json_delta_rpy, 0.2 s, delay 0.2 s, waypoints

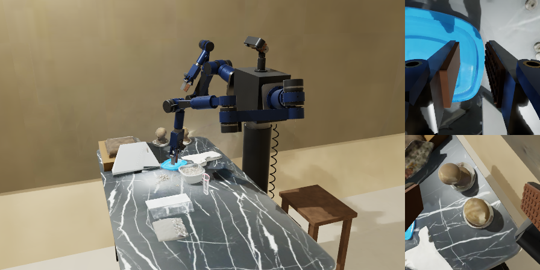R 233 -503 325, 55 1 -83, -51 -78 -35, 74. L 435 -24 57, 10 -10 -99, 69 73 0, 20. Camera 894 1678 847, -32 -88 -34, -94 34 0

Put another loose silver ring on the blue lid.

{"right": {"position": {"x": 0.0, "y": 0.1, "z": 0.0}}, "left": {"position": {"x": 19.8, "y": 62.1, "z": -18.1}, "rotation": {"roll": 0.5, "pitch": 0.5, "yaw": 0.6}, "grip": 0.28}}
